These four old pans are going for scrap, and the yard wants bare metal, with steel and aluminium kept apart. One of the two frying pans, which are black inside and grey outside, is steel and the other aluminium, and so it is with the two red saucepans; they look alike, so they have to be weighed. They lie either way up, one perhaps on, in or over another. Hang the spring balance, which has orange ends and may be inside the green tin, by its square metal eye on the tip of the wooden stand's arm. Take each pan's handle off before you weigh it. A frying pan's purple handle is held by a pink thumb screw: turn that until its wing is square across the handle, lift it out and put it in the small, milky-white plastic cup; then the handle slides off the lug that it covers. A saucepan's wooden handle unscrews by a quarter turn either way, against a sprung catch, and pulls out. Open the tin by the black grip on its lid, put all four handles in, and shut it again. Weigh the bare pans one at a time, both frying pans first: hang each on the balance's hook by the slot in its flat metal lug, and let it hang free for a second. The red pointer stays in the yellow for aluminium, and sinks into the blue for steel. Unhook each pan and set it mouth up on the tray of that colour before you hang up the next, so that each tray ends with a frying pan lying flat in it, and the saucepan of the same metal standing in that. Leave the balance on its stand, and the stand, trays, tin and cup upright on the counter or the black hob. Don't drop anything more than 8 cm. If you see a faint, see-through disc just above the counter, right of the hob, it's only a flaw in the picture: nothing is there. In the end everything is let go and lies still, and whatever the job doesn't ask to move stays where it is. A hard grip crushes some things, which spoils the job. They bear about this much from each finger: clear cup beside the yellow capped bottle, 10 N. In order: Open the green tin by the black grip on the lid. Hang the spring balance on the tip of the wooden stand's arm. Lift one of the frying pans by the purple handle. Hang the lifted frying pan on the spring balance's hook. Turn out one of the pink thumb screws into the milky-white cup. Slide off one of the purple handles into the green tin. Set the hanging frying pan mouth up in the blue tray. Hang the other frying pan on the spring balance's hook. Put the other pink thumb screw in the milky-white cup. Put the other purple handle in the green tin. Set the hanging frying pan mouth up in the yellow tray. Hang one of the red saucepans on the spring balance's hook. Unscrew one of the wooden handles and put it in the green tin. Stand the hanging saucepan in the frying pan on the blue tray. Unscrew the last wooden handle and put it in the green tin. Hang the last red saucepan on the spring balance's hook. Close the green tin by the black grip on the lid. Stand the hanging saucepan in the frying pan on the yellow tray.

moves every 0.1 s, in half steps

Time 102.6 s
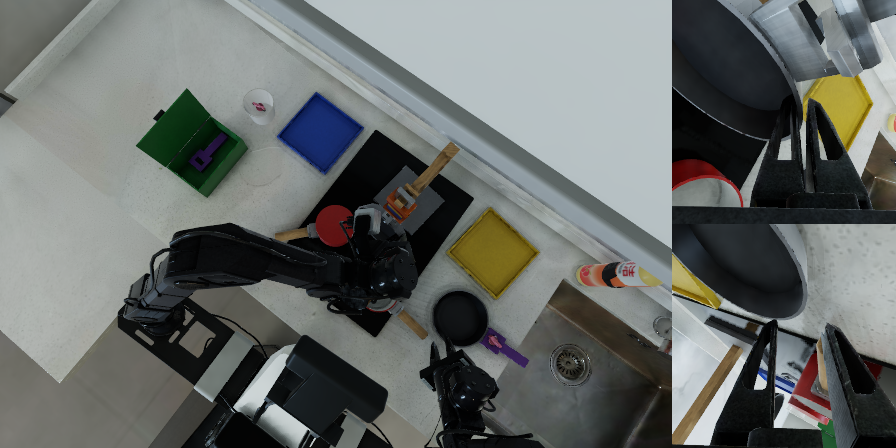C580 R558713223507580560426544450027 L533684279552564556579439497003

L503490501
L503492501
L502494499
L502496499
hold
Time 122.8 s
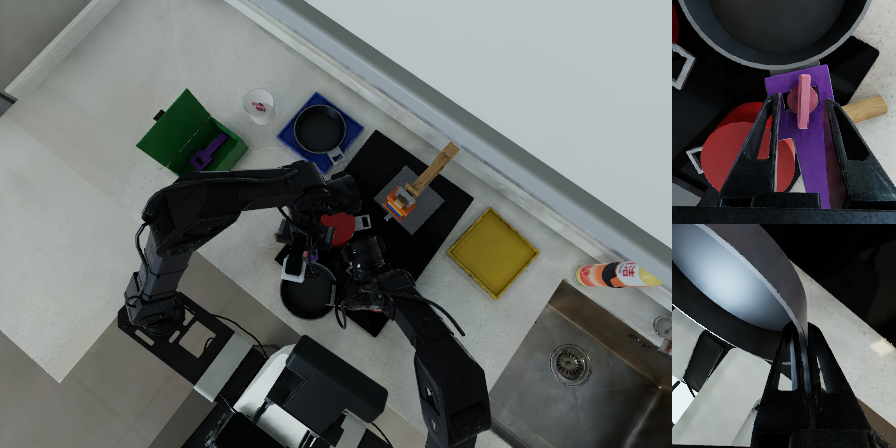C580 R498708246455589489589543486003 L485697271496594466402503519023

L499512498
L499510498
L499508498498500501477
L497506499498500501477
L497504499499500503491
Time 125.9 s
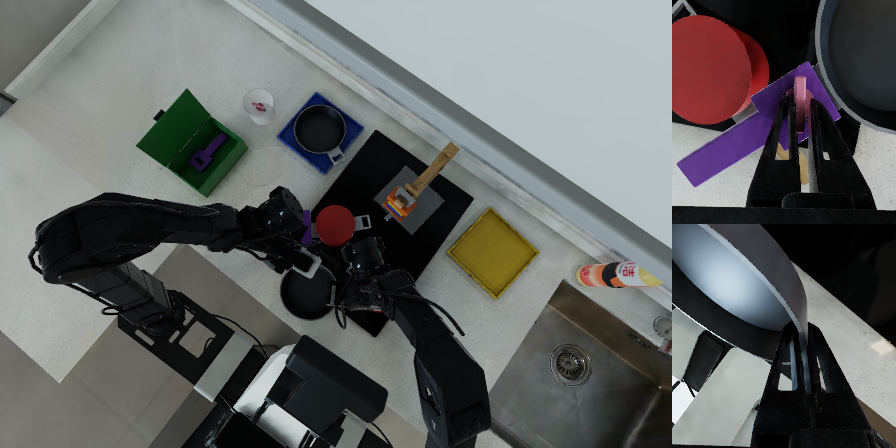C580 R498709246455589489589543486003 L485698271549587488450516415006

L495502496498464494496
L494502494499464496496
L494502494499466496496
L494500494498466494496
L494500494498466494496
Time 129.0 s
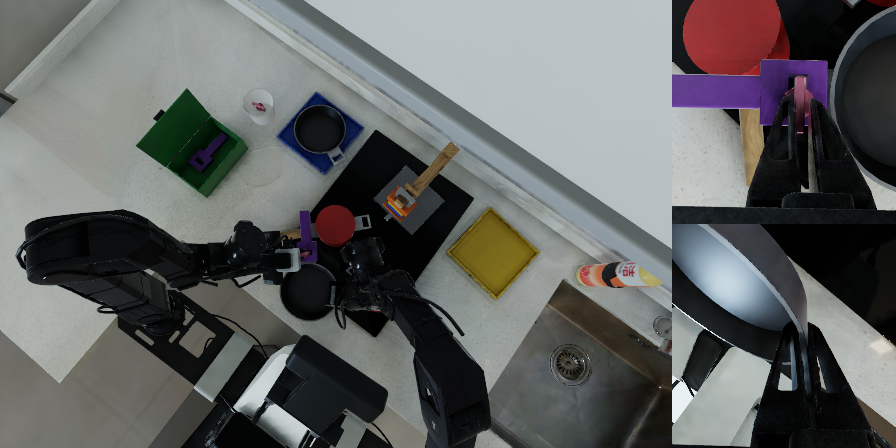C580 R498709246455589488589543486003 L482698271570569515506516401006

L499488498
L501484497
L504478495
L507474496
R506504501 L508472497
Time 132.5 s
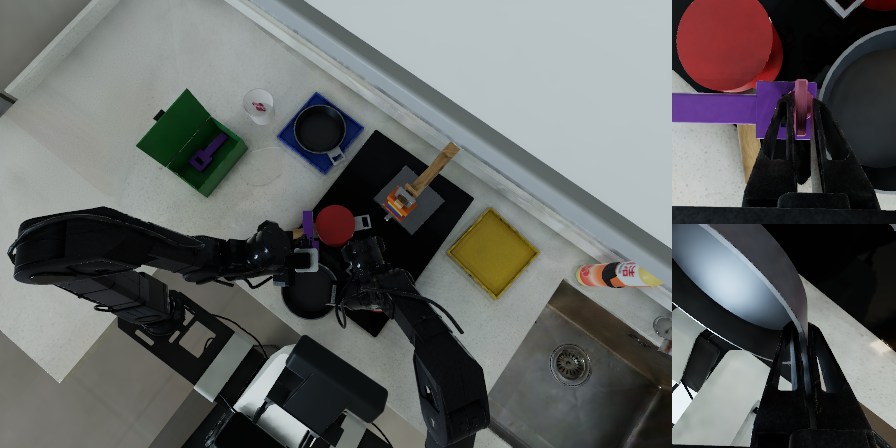C580 R499709246456589488589542485003 L486695269561578513504513401013

R497492499 L471528507504496517510
R500496500 L473528506503496515500
L471528507504496517500
L471528507504496517500
L475526505503496515482
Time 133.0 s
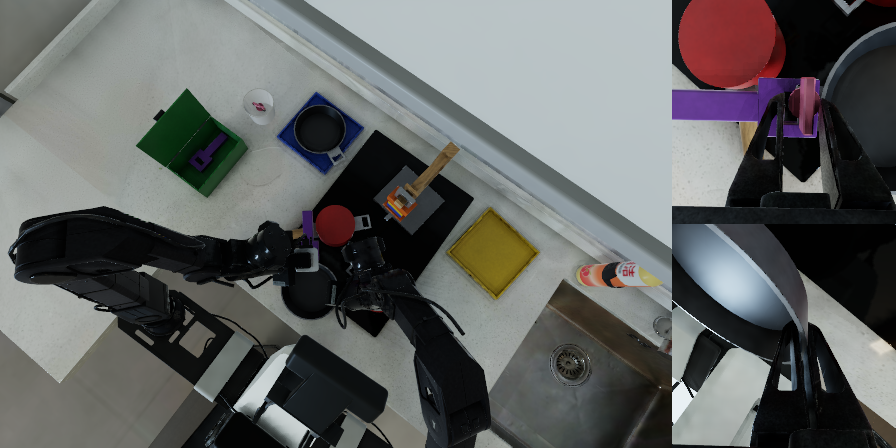C580 R499709246456589488589542486004 L486696270559579515505515401012

L481522503501498512482
L484516501500498507494
L488510501499498506500
L490508500
L493506500
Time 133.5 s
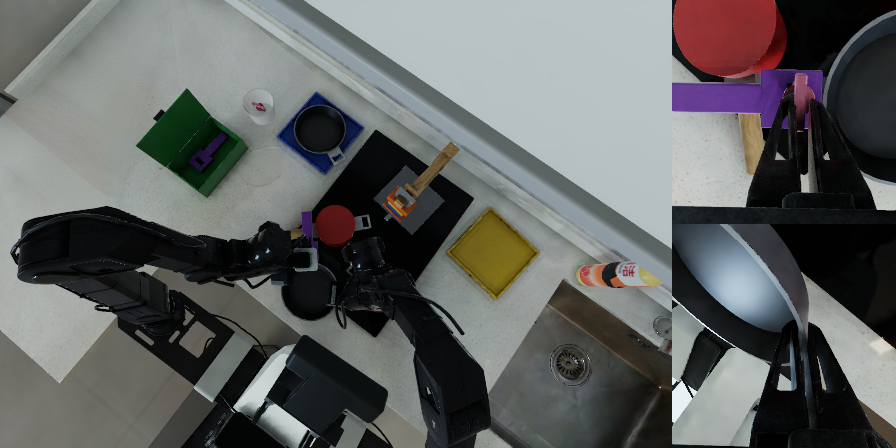C580 R499709246456589488589542486004 L484698270557581515505515401006

L496504501
hold
hold
hold
R504508502 L513488498500502493496
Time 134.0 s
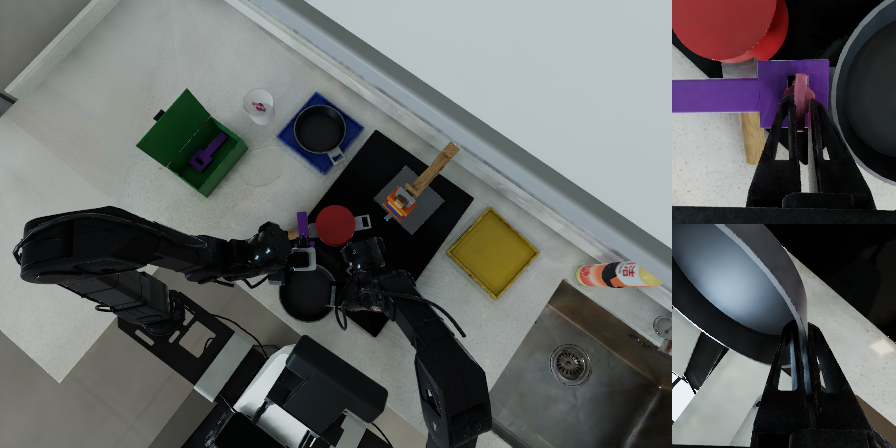C580 R498708246455588488589544487004 L482700271553583516506515401006

R503508501 L512488499501502494496
R501506502 L510490500
R501506502 L510492500
R500506500 L506494498
R500504500 L506496498
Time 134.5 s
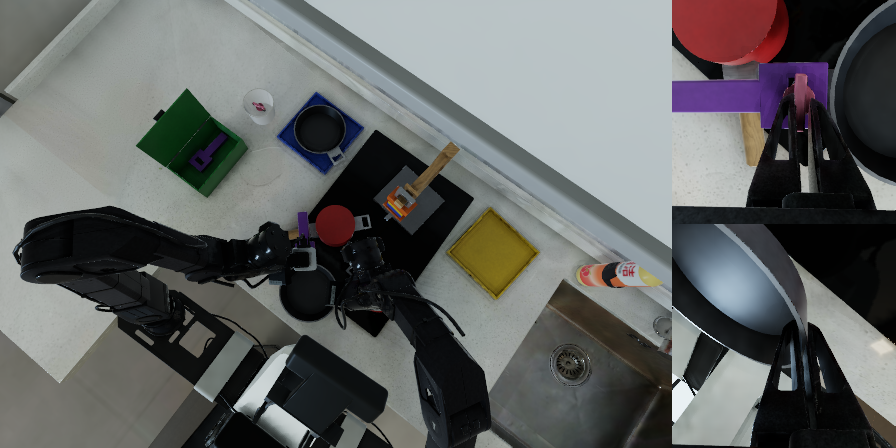C580 R498708246455589488589543486003 L482700271553583516505515401006

L504498499
hold
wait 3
L502498499498498511496
L504496499497498524496
L510494500497498528496
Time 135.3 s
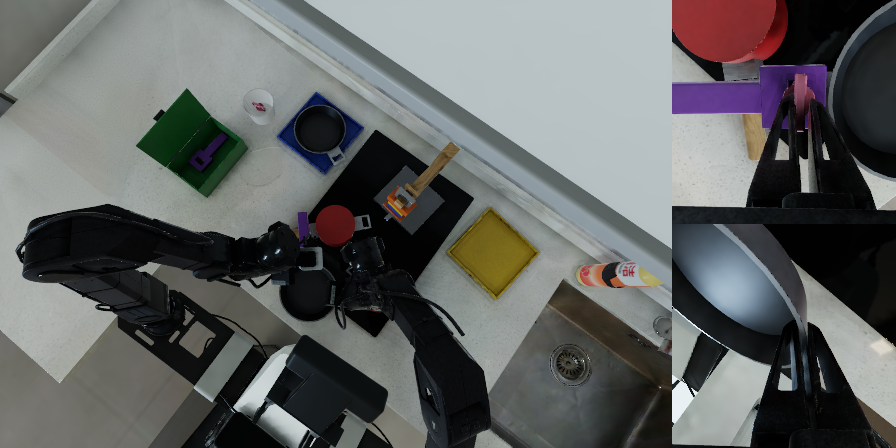C580 R498709246455589488589543486003 L483699270547587515505515401006

L511496502497498528496
L506496501498498516496
L500498500
L494500499
L490502500
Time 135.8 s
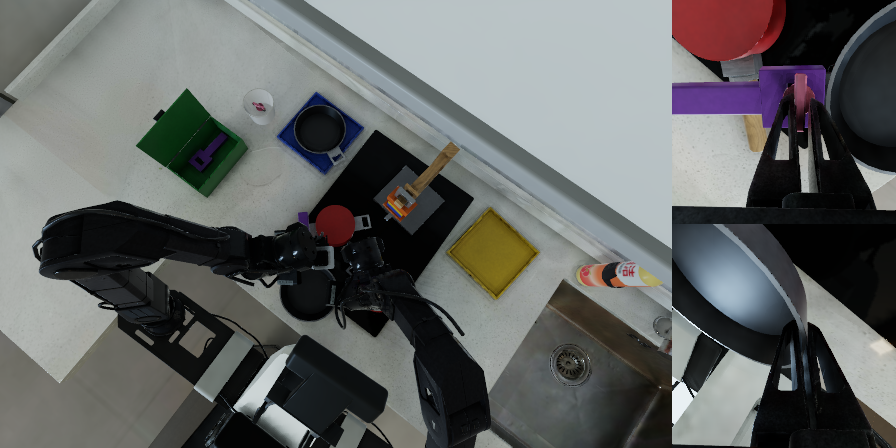C580 R498709246456589489589543486003 L484698270537592514504514401006

L493498500
L494496502
L498494501
L500492500
L500488500
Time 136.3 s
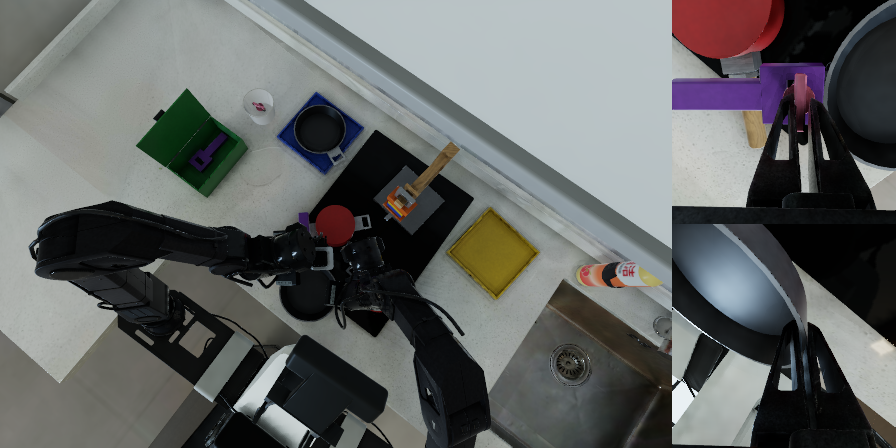C580 R498709246455589489589543486003 L484697270536592514504514401006

L498484501
L497480502
L497480502
L498486504
L497494507
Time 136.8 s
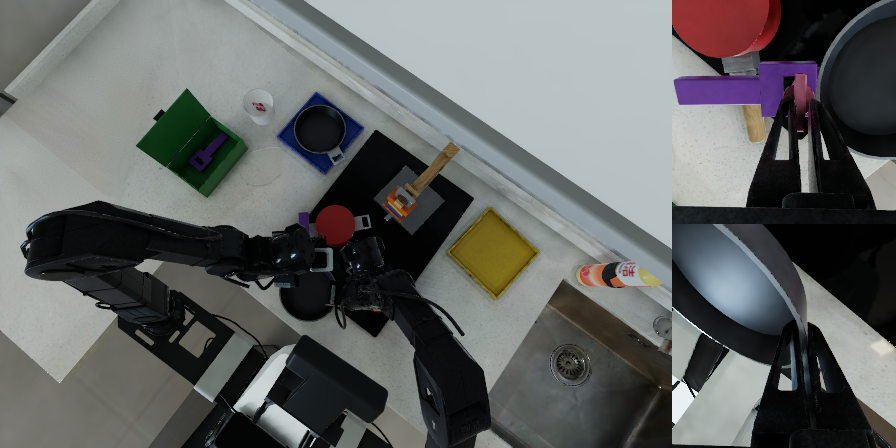C580 R498709246455589489589543486003 L484694269537592513503513401006

L497500507
L497500507
L497500507
L497500507
L496500505
hold
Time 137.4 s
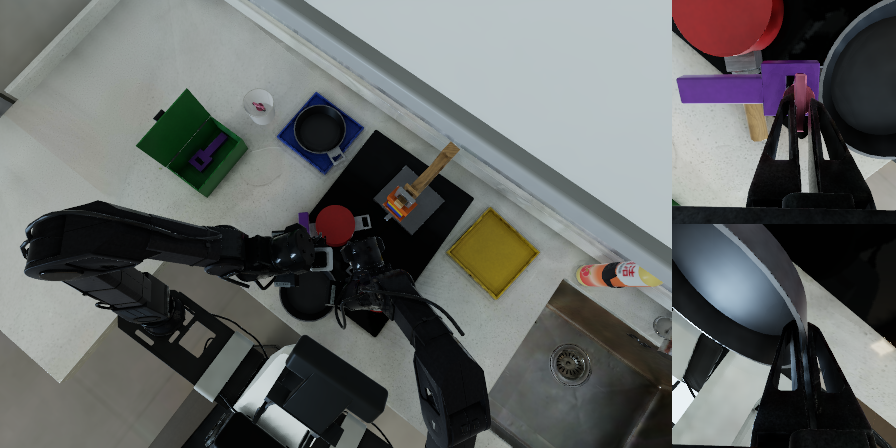C580 R498709246455589489589543486003 L483693269536592514503513401006

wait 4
L497480509501500502496
L495456521502502503496
L496462548504502502496
L496480568505502504496
L488496576504500507496
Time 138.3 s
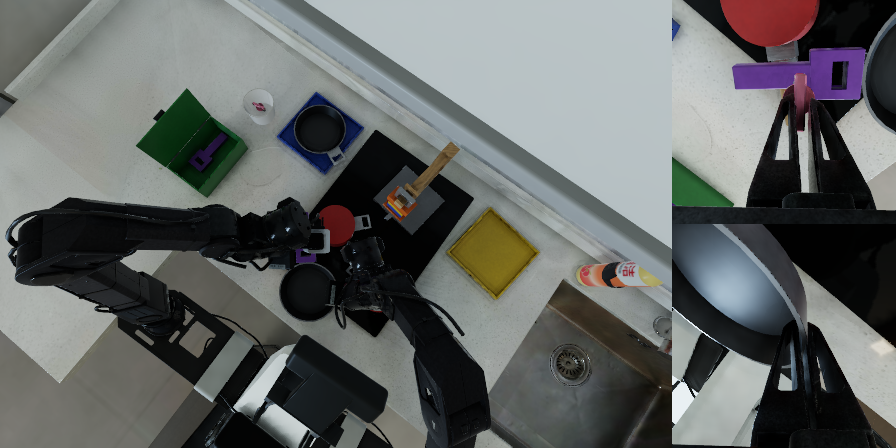C580 R498709246455589489589543486003 L481687278534593516501517401006

L493500551
L494500552503498505496
L491500562503502508496
L489500577504500507496
L494500552
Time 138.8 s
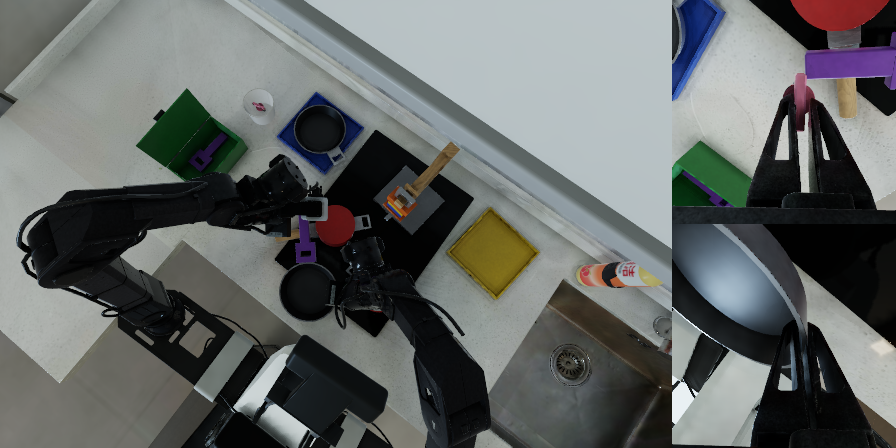C580 R498709246455589489589543486003 L479687294528594519499520402006

L493502551503500505496
L490502560504504507496
L487502577504500507496
L493500553
L493502553503500505496
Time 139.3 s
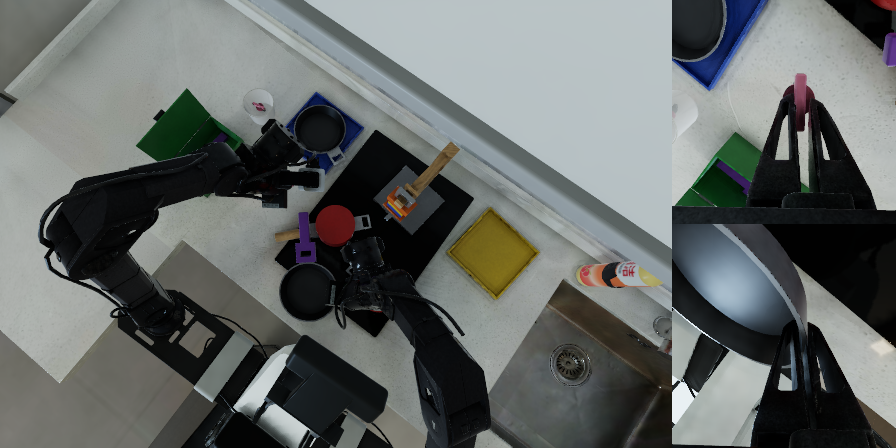C580 R498709246455589489589543486003 L476687308524595522496523403006

L488502561504504507496
L486504575504500507496
L492502552
L490504553502500503496
L485506561504504507496
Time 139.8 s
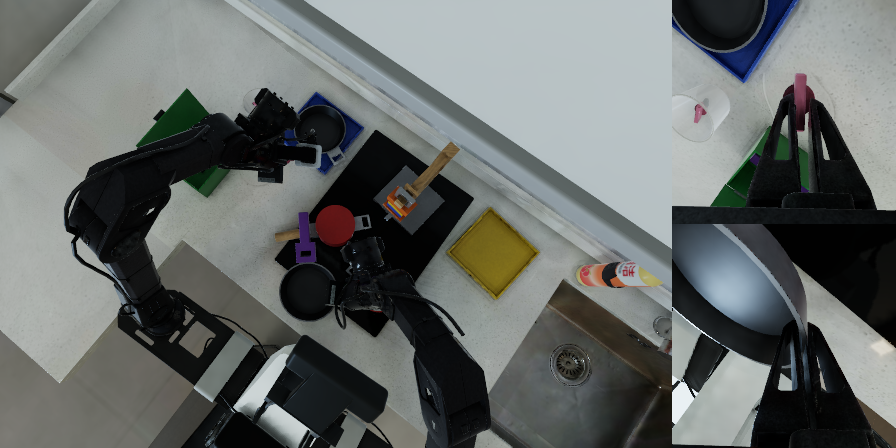C580 R498709246455589489589543486003 L473688322520595524493526404006

L481504576506502508496
L488504549
L486506551502500503496
L480510560503502505496
L476508575506502506496
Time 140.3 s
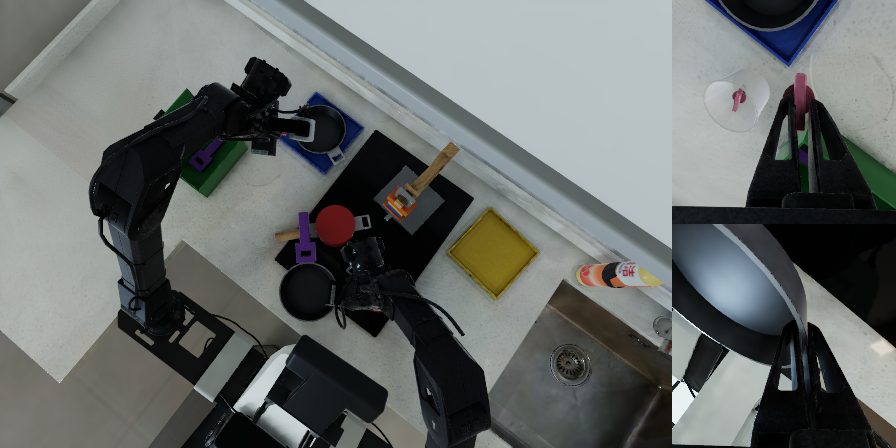C580 R498709246455589489589543486003 L468689337515595528490529405006

L485508549
L482510548503500505496
L476514557503502508496
L471512571506502508496
L479512548
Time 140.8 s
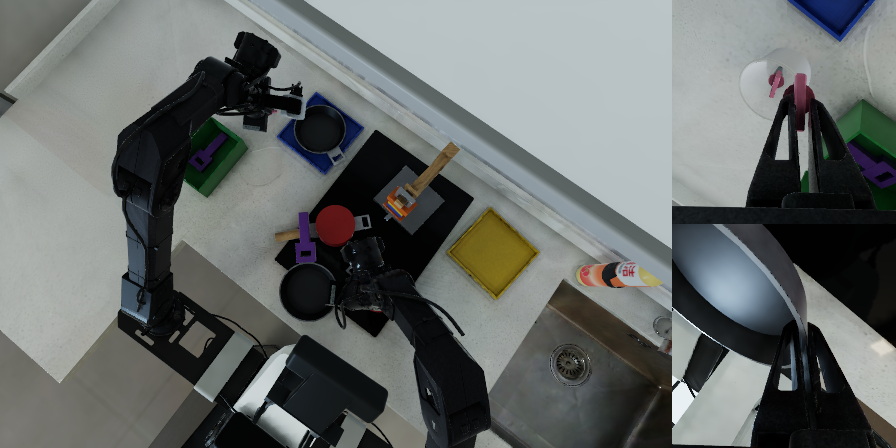C580 R498709246455589489589543486003 L462692351509595530487532406006

L480516545502502503496
L477522555503504505496
L472522565506502506496
L480518542
L491528523
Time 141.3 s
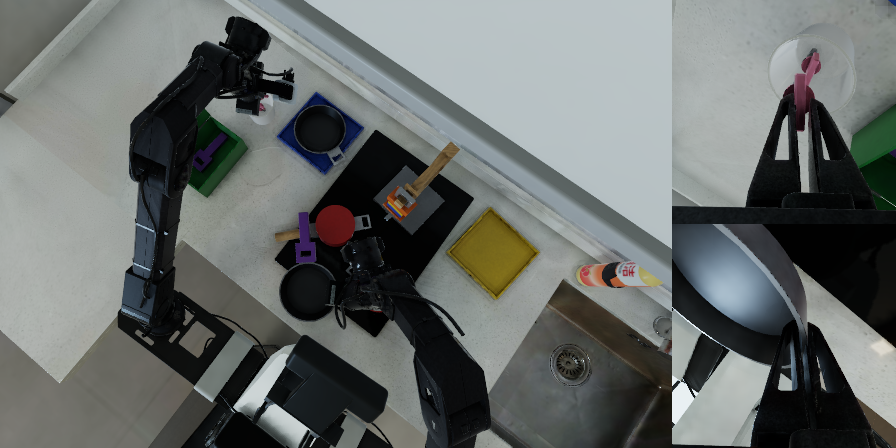C580 R498709246455589489589543486003 L456697362506594533484533407006

L499538513
L501540512
L501530504
L498528501
L499524503
